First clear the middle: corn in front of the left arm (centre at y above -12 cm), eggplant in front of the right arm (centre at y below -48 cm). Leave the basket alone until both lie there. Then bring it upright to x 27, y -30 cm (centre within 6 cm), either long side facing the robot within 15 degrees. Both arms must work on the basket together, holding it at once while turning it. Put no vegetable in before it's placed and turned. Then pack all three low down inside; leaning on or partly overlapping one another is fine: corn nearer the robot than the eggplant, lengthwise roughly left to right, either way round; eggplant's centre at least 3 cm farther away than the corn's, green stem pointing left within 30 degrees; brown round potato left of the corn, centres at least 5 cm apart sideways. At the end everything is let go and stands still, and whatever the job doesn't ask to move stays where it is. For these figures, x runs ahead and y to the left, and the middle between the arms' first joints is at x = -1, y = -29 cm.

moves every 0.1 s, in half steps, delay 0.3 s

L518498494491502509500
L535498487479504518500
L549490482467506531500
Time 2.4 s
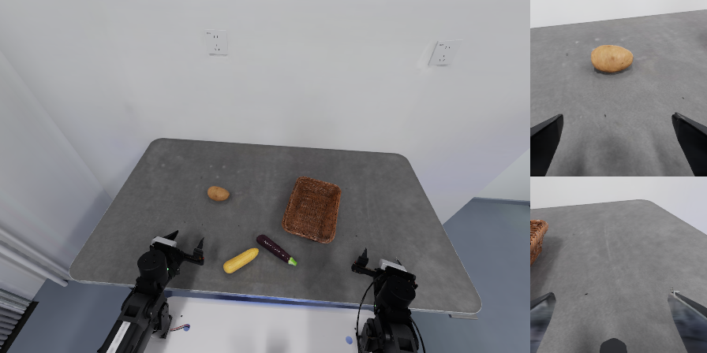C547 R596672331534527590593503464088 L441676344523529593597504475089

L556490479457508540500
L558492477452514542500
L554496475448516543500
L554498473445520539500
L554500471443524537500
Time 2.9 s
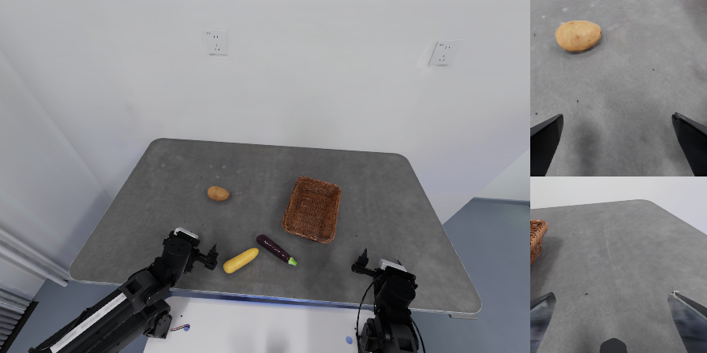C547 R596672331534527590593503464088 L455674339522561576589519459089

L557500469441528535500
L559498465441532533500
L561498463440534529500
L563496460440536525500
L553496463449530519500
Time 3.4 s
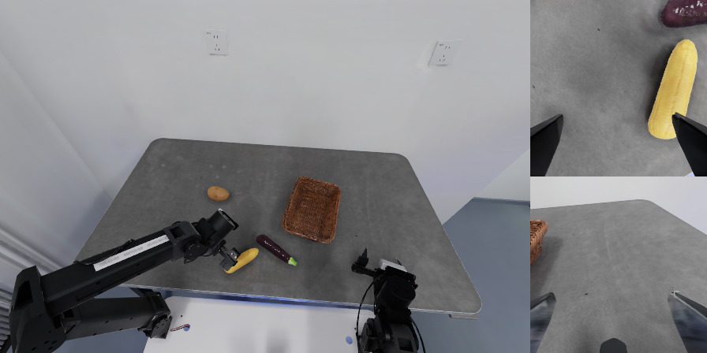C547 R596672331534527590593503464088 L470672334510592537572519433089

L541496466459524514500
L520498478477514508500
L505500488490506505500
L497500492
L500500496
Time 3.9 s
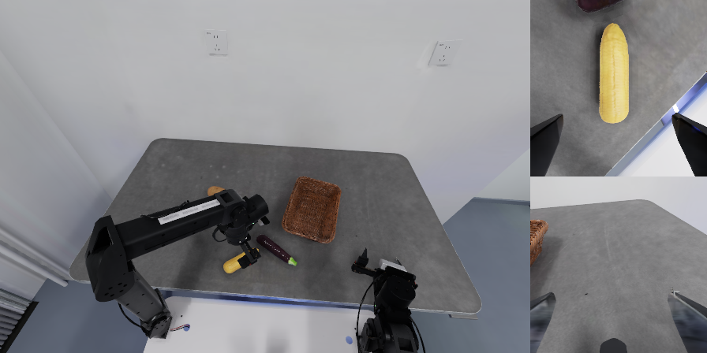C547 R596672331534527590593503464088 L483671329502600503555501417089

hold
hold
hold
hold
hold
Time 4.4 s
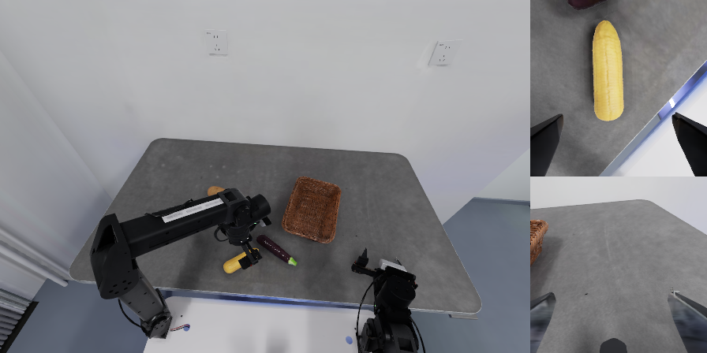C547 R596672331534527590593503464088 L483671328501600501555501416089

hold
L499530510498498500488
L498560520498498500488
L498594522500496498489
L502612518502494498495
L507594511
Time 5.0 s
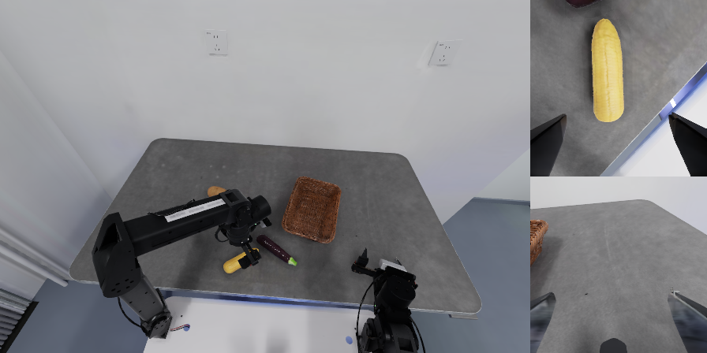C547 R596672331534527590593503464088 L482676330499600500555500417078

L509568509
L507540507504498496481
L502528504502500498481
L500516504502500498460
L500508502502498498460
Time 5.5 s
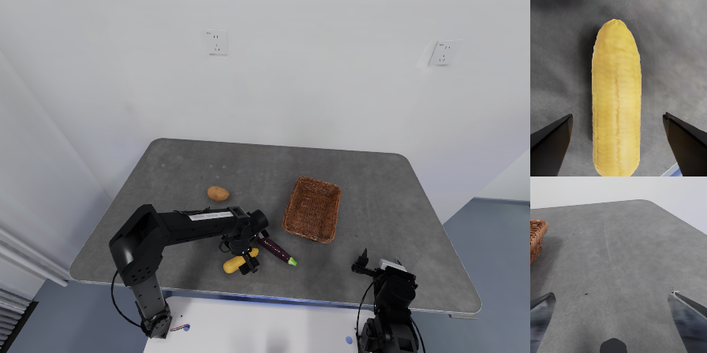C547 R596672331534527590593503464088 L482696331499600500557500418064

L500504502500498500460
L500502502500498500463
L500478502500500500463
L500452502500500500463
L498436500
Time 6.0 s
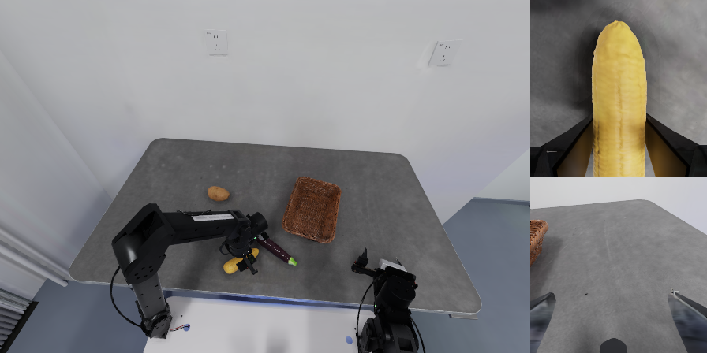C547 R596672331534527590593503464088 L482698331500600500557500418038

L496436498
L494462497
L496486496
L496498496
hold
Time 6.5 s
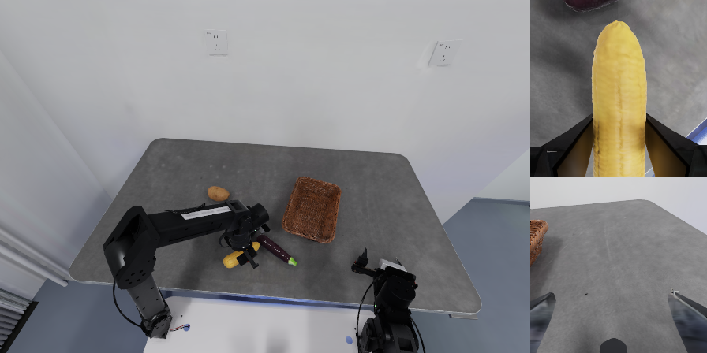C547 R596672331534527590593503464088 L482686332501600501557500418038

hold
R476500504490498495500 L479500516500504500490
R455500508481496492500 L459500534500510498490
R429492514466494483500 L425504559502522500490
R409488518454492478500 L406508576502534500490
R401488519450486476500 L397514585502542500490
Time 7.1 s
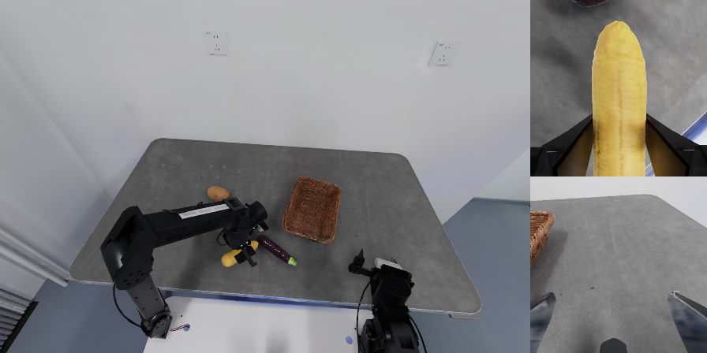C547 R590674332531533589595497469088 L478686335500600500556499417038

R403494517446484477500 L397518585500546500490
R405498514444478479500 L412526574500542500490
R405500514442472481500 L425530565502538498490
R403502513442466485500 L455534540502528498490
R403504511441462487500 L478536522502518498490
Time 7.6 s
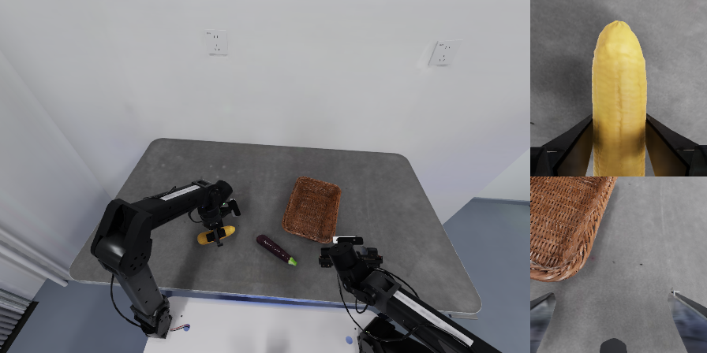C547 R566672336527564572595468493088 L454689355500600500533500406038

R402504509441458489500 L495532508500510498490
R400502509441454491500 L500528502
R398502507443450495500 L502516500500502498530
R394502507444448499500 L504508498498502498530
R390502508446448503500 L504504498498502498525
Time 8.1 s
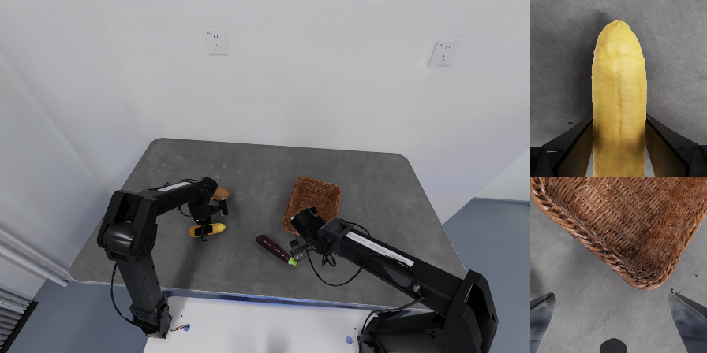C547 R541673341516590541586467538088 L448697361500600500521500402038

R386502508448450507500 L502504498498500498506
R410504502460460505500 L502502498
R434504498470470505500 L504502498
R469502495484484501500 L502466498
R489504493492494499500 L502430498
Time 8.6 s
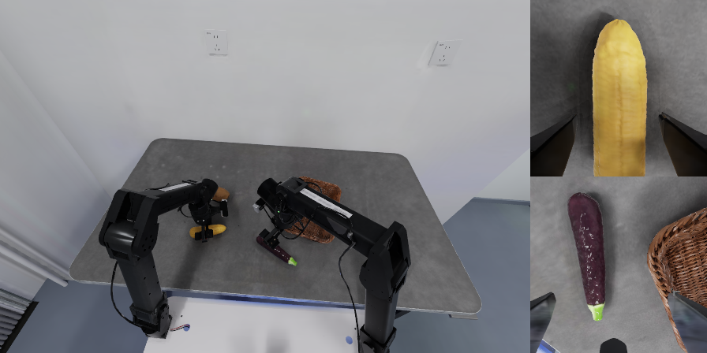C547 R514672345501600508564493576088 L448698361501600500521500402067

R499504494 L500410496
R498506496 L499412492
R498506498 L499448490
R498506498 L499482490
R498504498 L499500492
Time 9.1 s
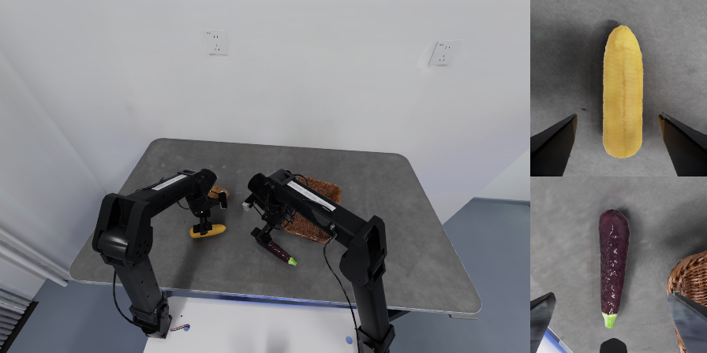C547 R511672344501600502559498580088 L448683362501600501521501402067

hold
hold
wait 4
R505528488508502495485
R508556475513504491485
R509588489523506486486
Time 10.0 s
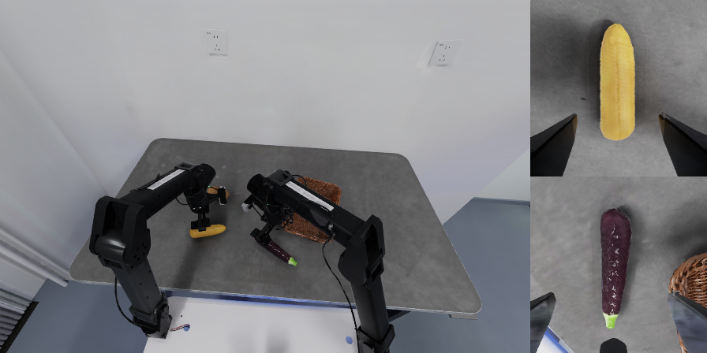C547 R510673344502600501559498581088 L448680361501600500521500402067

R509606509529508485493
R508588519521508492500
R504564522512504499500
R502538518506502501482
R505528514504502500482
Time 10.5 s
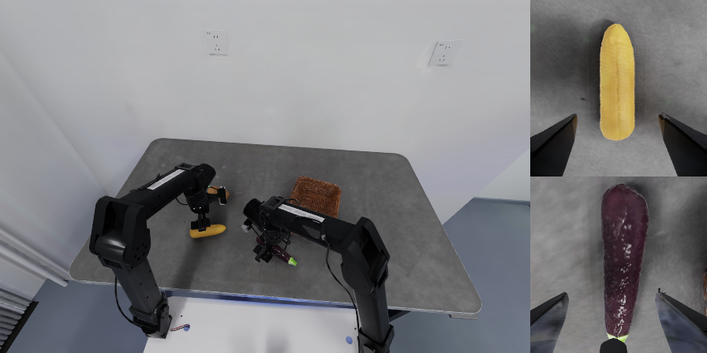C547 R513693340512599511560483578068 L448680361501600500521500402067

R505514510504502500460
R505506508504500500460
R503502506504500500464
R505502506502500500469
R505476506502500500470
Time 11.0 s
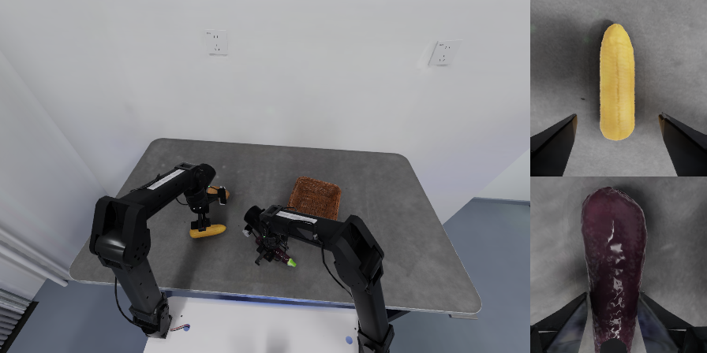C547 R513699342511598513561483577032 L448680361501600500521500402067

R504452504502500500470
R502432504502500500470
R504430502
R506458499
R508484499
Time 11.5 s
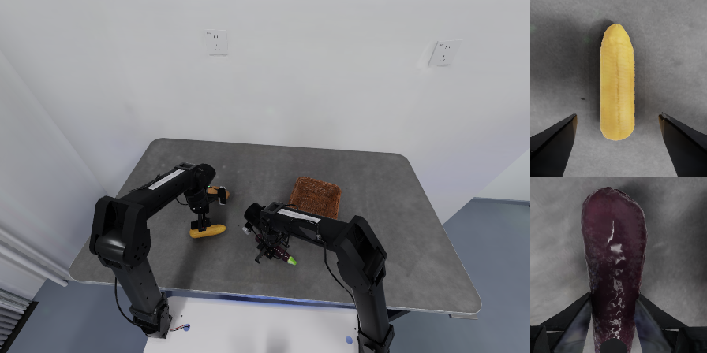C547 R513692342510598514562483577031 L448680361501600500521499402067

R506496499
R504498502
R504498502
R504498502
R504498502
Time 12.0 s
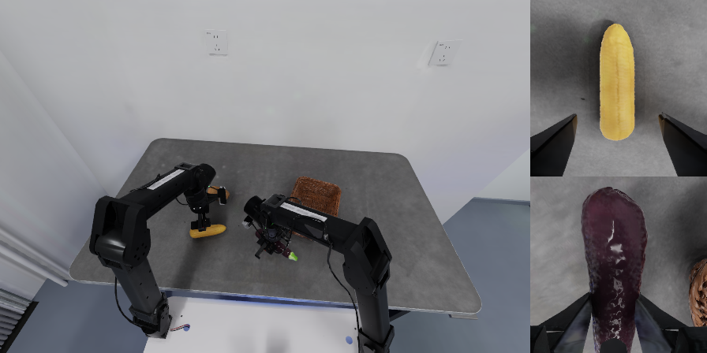C547 R513687342511598514561483577031 L448680361501600500521499402067

hold
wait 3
R508478501500512500490
R518456502500522502490
R555442511499544506490
R590442516497562508490
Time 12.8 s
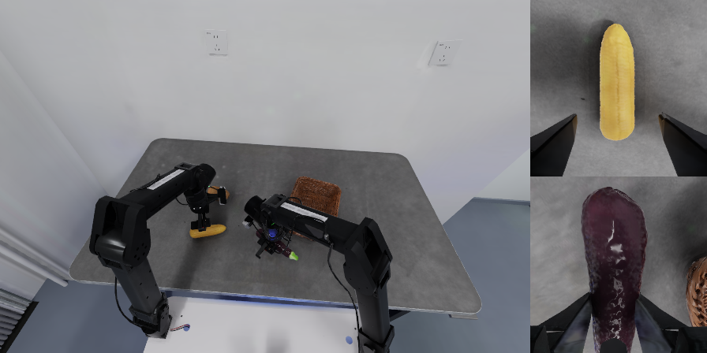C547 R514686342512598514562482576031 L448680361501600500521499402067

R608458517497572508490
R610474512495574507490
R603488511495576507490
R601494511495576507490
R598500514496576504490
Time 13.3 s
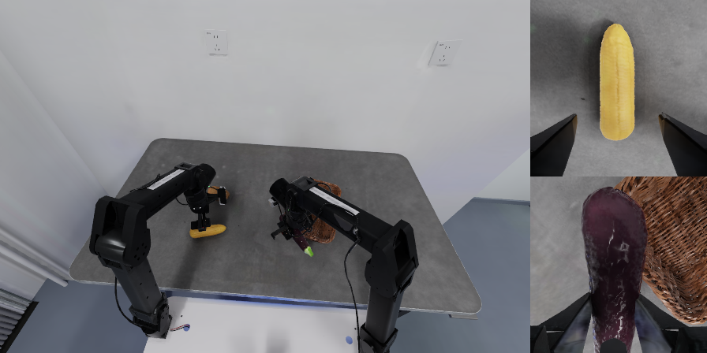C547 R535674347512599508591486539031 L448680361501600500521499402067

R596504514496576502490
R596510514496576502490
R598514514496576500490
R598524514494576499490
R598532514494576499490
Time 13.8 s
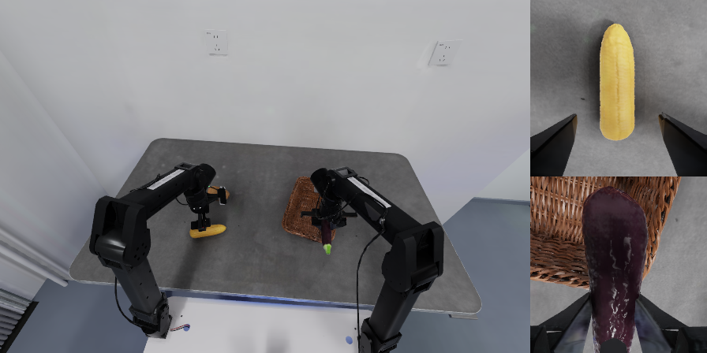C547 R561674351511599498597489479031 L448680361501600500521499402067

R598544515496576496490
R596554520497576494490
R576568517497566492490
R558574515499556492490
R529564510499538494490
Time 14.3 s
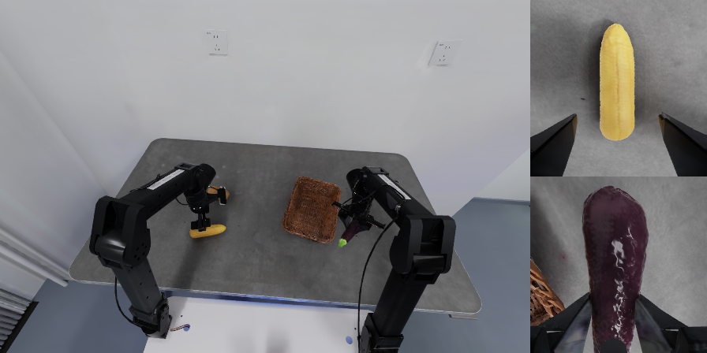C547 R586683354508599486566484427031 L448680361501600500521499402067

R515552507500524496490
R504536504500512496490
R502528502500506498490
R502516502500502498530
R502508500500502498530
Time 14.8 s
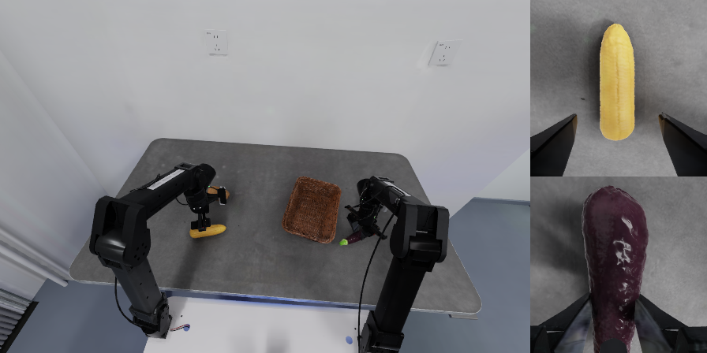C547 R593697356507598483543481412031 L448680361501600500521499402067

R502504500500502498524
R500504498500502498505
hold
hold
hold
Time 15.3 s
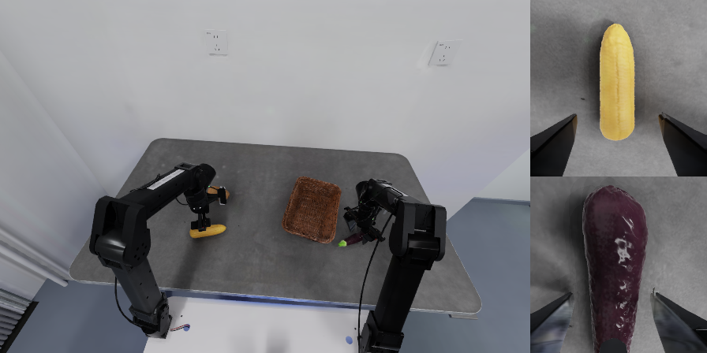C547 R593698356508598483542481411060 L448680361501600500521499402067

hold
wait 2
R498476504 L528498504504490496500
R497452508 L557496507507478491500
R492426521505486510500 L604492517510456481500
R487414529508472517500 L631486527514438473500
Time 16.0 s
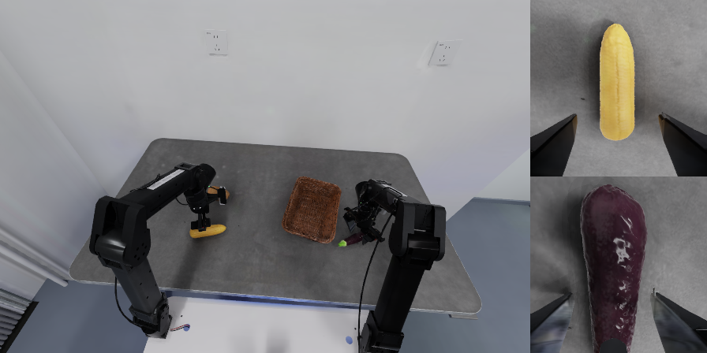C547 R593698356508598483541481411060 L449680360501600500523500403067

R476426552516456527507 L641486528513426465500
R470446567521446532507 L637484528511420463500
R469464577525440534508 L635484530508420459500
R469474579527438532505 L637484530506422455500
R467476583533438527500 L641482532502424454500
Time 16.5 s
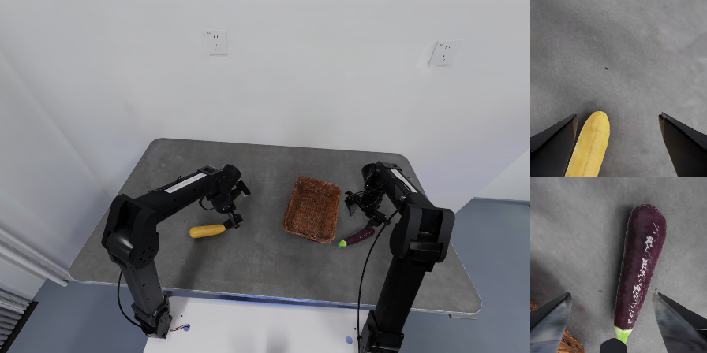C547 R590680368498600496563498422066 L478679363519597512562498422067

R466478587534440525500 L646480535498426452500
R469482577530452519500 L619482532499444462500
R475488562523462516500 L591484528500458472500
R485492535515478509500 L546488522503476484500
R491498513507490505500 L516492517503488494500
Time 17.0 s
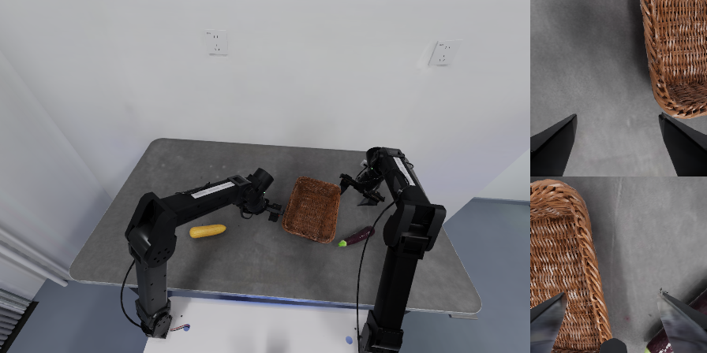C547 R583675388478596514587526459070 L511677366539588526589471464067

R494498505502496504500 L501494516506494499500
R494498505 L499494514506496499500
R494498505 L501494512506496499500
R494500505 L501496512
R496500502 L501496510
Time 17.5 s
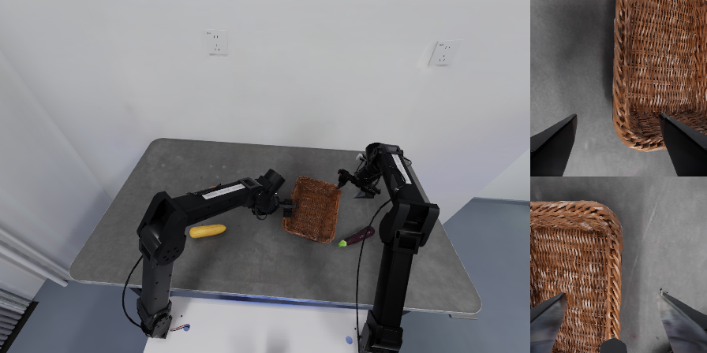C547 R582674392474595517590530468070 L517677367542586529590465473067

L501498506
hold
hold
hold
hold
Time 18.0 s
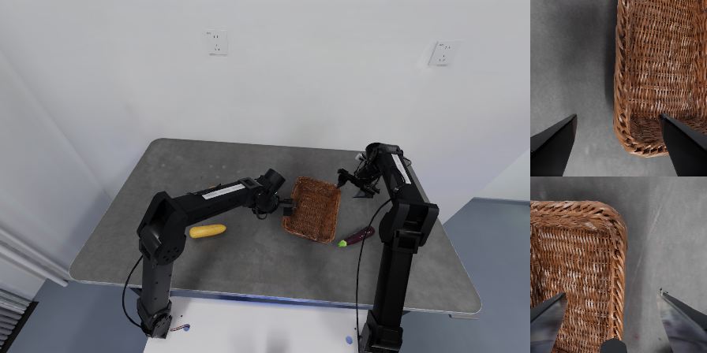C547 R581674392472595517590532469070 L517676368542585532590465473067

R496522498500502500483 L515518507500502500486
R490546495500504500483 L527538512500504500486
R482560504502504500491 L535556515500504500492
R477560516 L538560519
R481548518 L532548517
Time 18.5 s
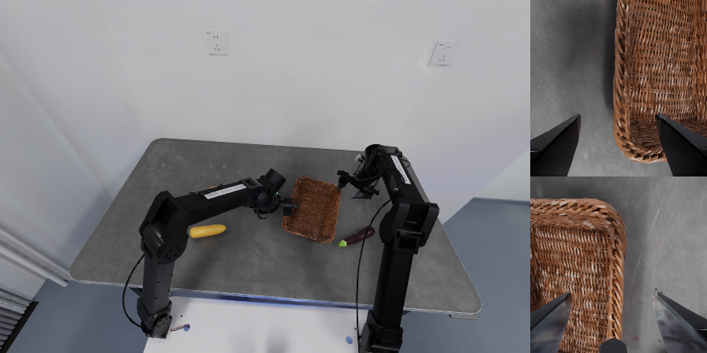C547 R581679391472595516589532468055 L519680370542585531590466473054

R487540513 L523534514
R493528509502502500482 L517518511502502500483
R495520507502502500482 L513514507500502500483
R496512504500502498460 L508508503500502500460
R496506502500502498463 L504506500500502500463
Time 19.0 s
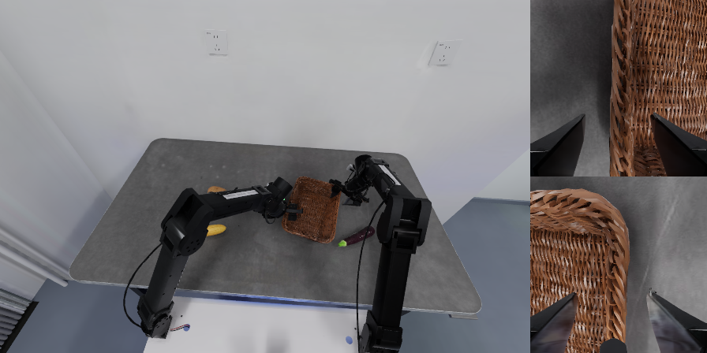C547 R577690393472594518589533468045 L525691373542585531590466472045

R498504500500500498479 L504502500500502500478
R498502500500500500489 L502502498500502500486
R498494500500500500489 L502496498502502500486
R498488500500500500489 L502490498502502500486
R498478500 L502478498
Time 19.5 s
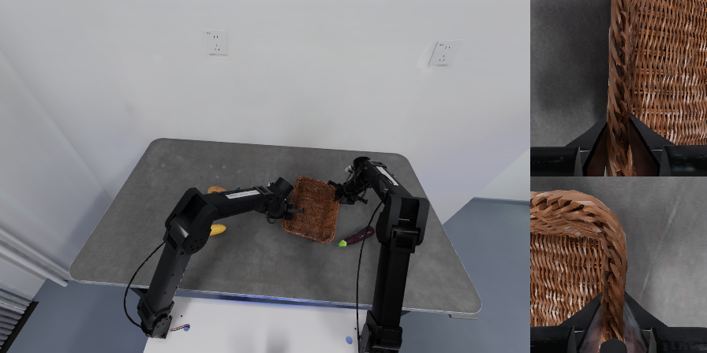C547 R577691393472594518589532467012 L526692374543585530589465472015

R496470498 L502470498
R496478498 L500478496
R498488498 L500488496
R498492498 L502494496
R498494498 L502496496
R498494498 L502494496
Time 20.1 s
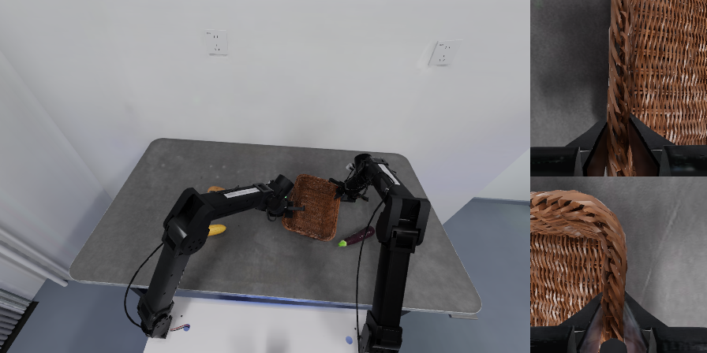C547 R577688394472594518589533468012 L526688374543585531589465472015

R498494498 L502494496
R498494498 L502496498
R498496498
hold
hold
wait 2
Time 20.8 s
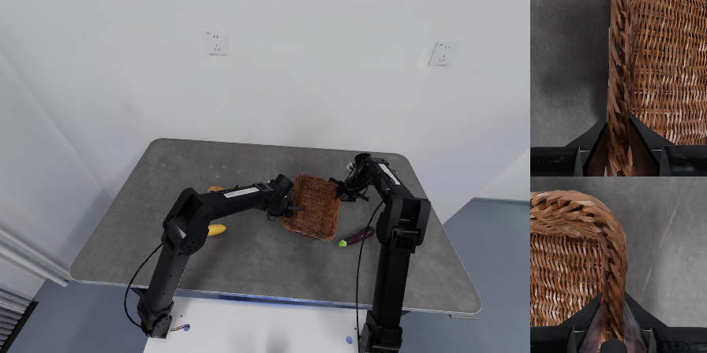C547 R577687394472594518589533467012 L526688374543585531589465472015

R488496477500512500490 L484498497500514502490
R478494456500524500490 L465494495500526502490
R460490433500538500490 L446494497500540500490
R449494418502548500490 L436496500500550500490
R444496413502552500490 L436498500502556500490
R440496413502552500490 L440496499502556500490
R438496415502552502490 L447496497502556500490
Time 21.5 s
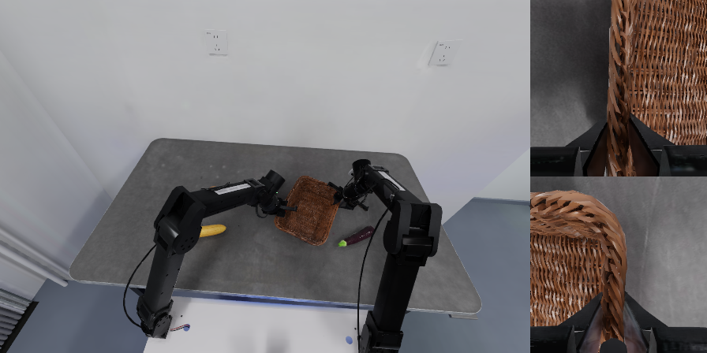C547 R571685380478595524579532447012 L517686373549585519581465453015

R438498415502552502490 L451498496504554498490
R437500417502550500490 L457500496502554498490
R435500417500550502490 L461500493502554498490
R431500420500550502490 L465500491502554498490
R429502420500550502490 L467502489500554498490
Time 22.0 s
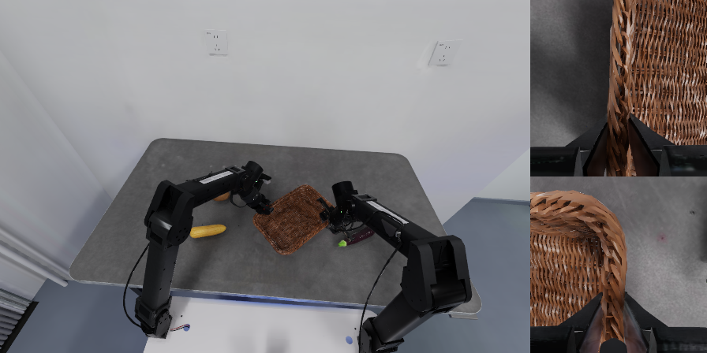C547 R556684358491594532550532419012 L504685373552585498554465424015

R427504420500552502490 L471504485500554498490
R425504422500550502490 L472504480500554498490
R425506428500548502490 L476508480500550498490
R428510434500546502490 L478512478498548498490
R450518456500534502490 L484520483498536498490
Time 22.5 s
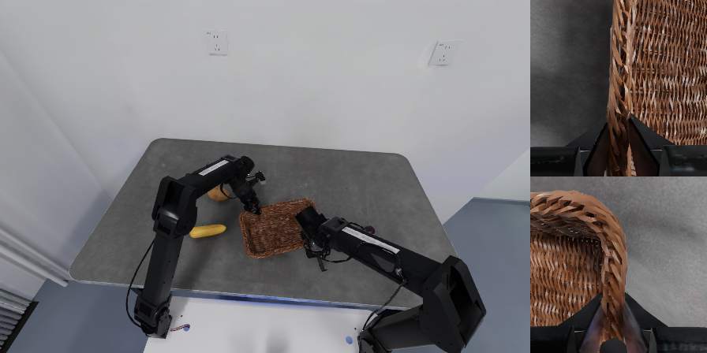C547 R538684338505594534515533407012 L497685373547585478519466408015

R470524477500522502490 L491526487498524498490
R490524495500512502490 L495526494500512496490
R498522502500506502490 L498524496
R501514506500504502533 L500516498500502498530
R501506508500502502533 L498508498500502498530
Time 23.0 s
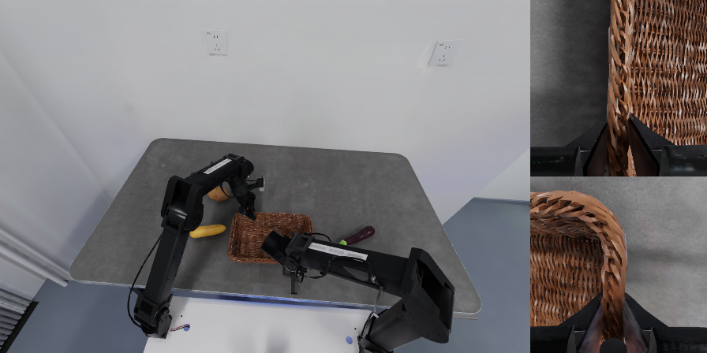C547 R527689327512594532494533406012 L494690370540585467497465406015

R505504508500502500524 L500504496496498498523
R506504503500502498505 L496502496492494499505
R506504503 L496500496492492499500
R506504503 L496500496492492499500
R506502503 L497500494492494499500
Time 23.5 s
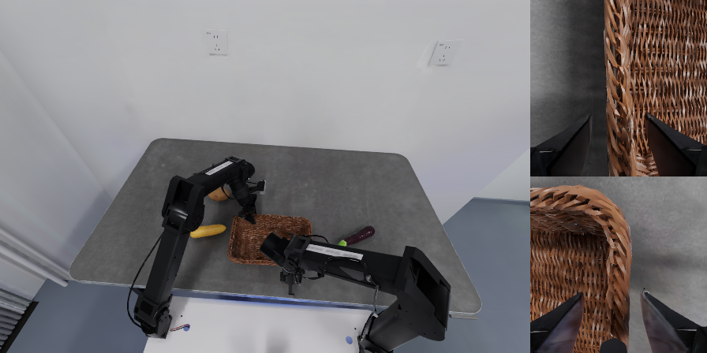C547 R526690328510594532492533406044 L494692371540586468492468405044

R504502502 L500500496494496499500
hold
hold
hold
hold
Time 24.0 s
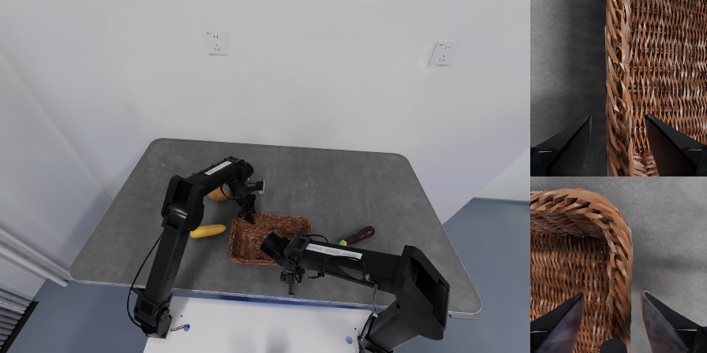C547 R526691328511594532491533406044 L494692370541585466495465406044

R499476492 L489474509
R496450482 L476448520
R509432485496496500505 L447434517507498509512
R529430489494494499505 L426434504510496519512
R571448514486486497513 L392446481521490536531
R605462535482478496511 L368458463528486546526
